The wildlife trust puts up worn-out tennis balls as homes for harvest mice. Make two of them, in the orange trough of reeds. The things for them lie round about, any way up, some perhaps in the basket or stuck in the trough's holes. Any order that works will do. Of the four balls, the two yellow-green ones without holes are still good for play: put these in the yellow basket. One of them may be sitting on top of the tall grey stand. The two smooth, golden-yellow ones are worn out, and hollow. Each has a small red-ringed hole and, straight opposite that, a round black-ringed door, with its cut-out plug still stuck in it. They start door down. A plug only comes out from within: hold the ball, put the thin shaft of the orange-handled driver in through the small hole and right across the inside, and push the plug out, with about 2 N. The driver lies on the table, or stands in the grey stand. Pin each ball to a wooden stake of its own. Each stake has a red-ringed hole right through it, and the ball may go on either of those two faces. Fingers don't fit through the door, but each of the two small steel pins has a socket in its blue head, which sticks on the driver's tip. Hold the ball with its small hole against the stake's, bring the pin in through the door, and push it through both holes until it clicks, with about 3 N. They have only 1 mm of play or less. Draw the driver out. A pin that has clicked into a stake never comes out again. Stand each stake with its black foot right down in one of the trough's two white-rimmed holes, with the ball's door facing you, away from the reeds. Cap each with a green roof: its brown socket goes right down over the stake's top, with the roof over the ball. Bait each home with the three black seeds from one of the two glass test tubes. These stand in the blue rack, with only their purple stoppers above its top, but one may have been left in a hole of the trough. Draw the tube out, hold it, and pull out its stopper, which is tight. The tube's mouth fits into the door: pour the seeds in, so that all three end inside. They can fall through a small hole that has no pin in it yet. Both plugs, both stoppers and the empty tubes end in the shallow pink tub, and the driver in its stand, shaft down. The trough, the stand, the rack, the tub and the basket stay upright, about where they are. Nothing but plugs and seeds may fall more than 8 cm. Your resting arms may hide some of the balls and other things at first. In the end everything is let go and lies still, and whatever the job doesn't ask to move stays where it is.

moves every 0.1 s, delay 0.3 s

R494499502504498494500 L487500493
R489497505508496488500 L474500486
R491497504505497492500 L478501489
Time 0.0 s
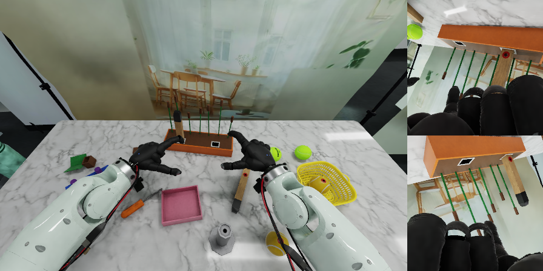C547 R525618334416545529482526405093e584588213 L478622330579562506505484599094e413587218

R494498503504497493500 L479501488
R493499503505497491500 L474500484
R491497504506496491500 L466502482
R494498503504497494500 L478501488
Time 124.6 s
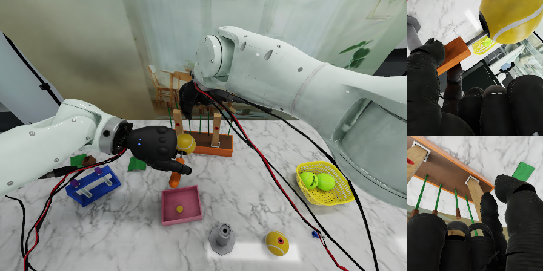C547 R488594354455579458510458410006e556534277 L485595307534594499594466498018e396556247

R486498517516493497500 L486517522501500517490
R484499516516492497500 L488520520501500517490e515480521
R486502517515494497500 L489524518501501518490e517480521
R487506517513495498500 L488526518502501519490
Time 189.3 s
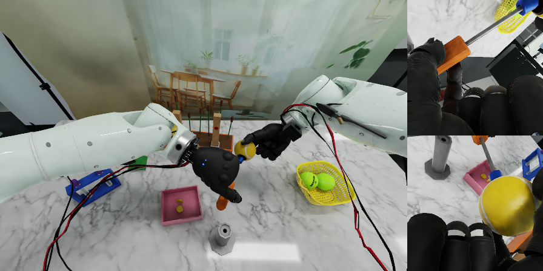C547 R533602322405507469495400495060e594541263 L517604295530595492588469464018e418548267

L503499506
L503500505
L500500500
L500500500
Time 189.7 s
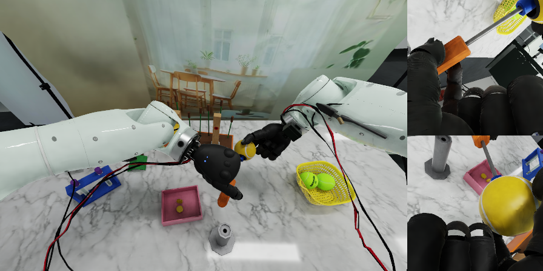C547 R533602322405507469494400494060e594541263 L518604297530595492588469464018e419547269

hold
hold
hold
L500500502501501499490
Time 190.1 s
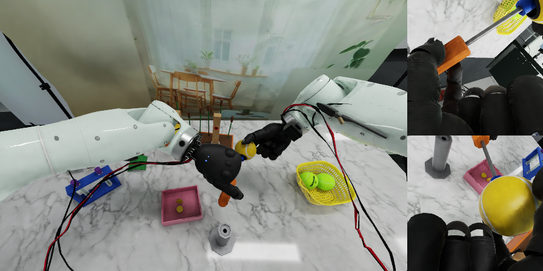C547 R533602322405507469494400494060e594541263 L519604297529595492588470464018e420547269

L500499504502502499490
L502499506
L500500500500500500490
L500500500
hold
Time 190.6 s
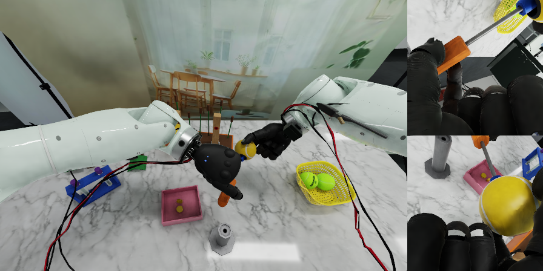C547 R533602322405507469494400494060e594541263 L519604297530595492587469462018e421546269

hold
hold
L499500503501502500490
L498500504502503500490
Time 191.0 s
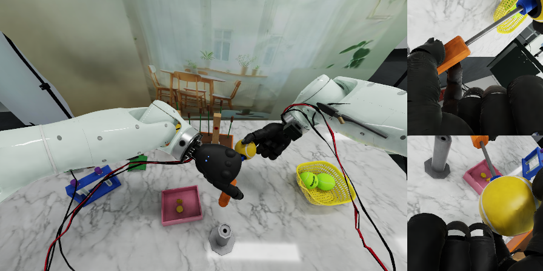C547 R533602322405507469494400494060e594541263 L519604297530595492587469462018e421546270

L500499507
L502498509
L500500500500500500490
R499500498 L500500500
L499500500
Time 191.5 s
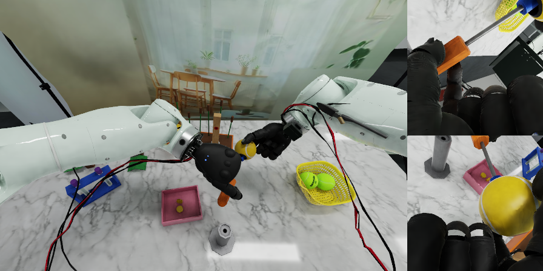C547 R533602323405507469494400494060e594541263 L519604297529595491586470459018e422546270

L499500500
hold
hold
hold
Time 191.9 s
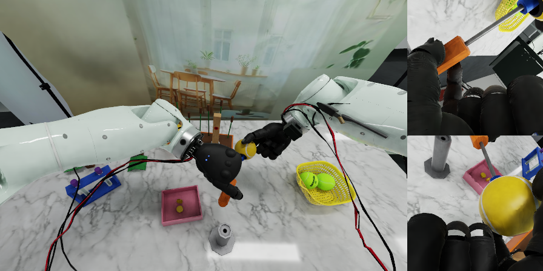C547 R533602322405507469494400494060e594541263 L519604297529595491586470460018e423546270

L498500498
L497500495
L496500494
R502501501 L497500496
R502500502 L498500496
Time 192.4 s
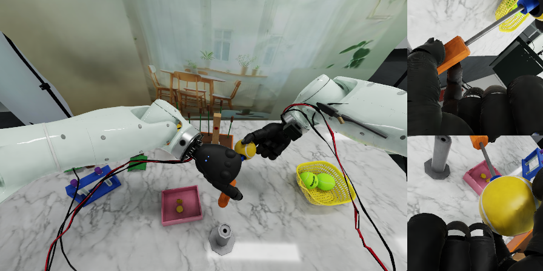C547 R533602322405507469495400495060e594541263 L518604297529595492586470460018e422546270

R502500502 L498500495
R502500501 L499500496
L499500497
L500500498
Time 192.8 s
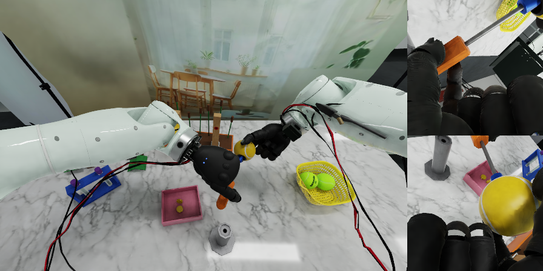C547 R533602322405506468495400495060e594541263 L517604296529595492587470460018e420546269

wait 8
L501499500500501501490
L502499503
L503499506
L503500508
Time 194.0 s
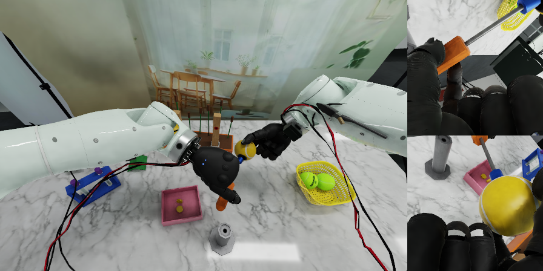C547 R533602322405507469495400495060e594541263 L517604295529595492586470459018e420546269

L503500507
L502500506
L502500506
L502499507
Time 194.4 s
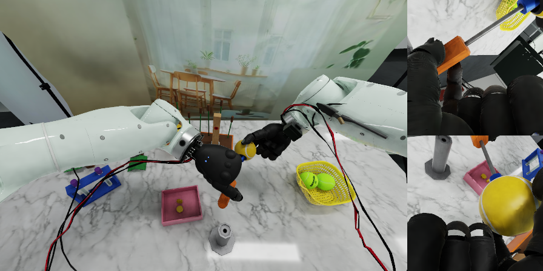C547 R533602322405507469495400495060e594541263 L519604297529595491586470459018e422546270

L502499506
L502499505
L502499504500501500490
L501499503
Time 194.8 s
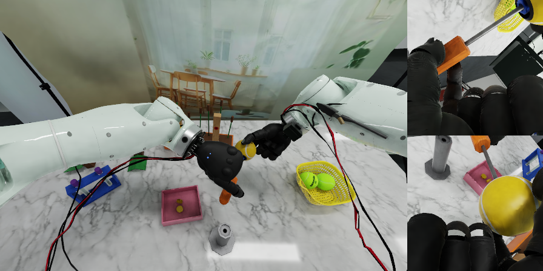C547 R533602322405507469495400495060e594541263 L520604299529595491586470459018e424545271

L501500502
hold
hold
hold
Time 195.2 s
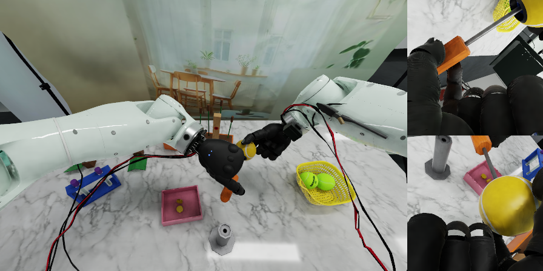C547 R533602322405507469495400495060e594541263 L520604300529595491586470458018e426545272

hold
L499500503
L499500505
L500500506
L502500505
L502500505
L502499505
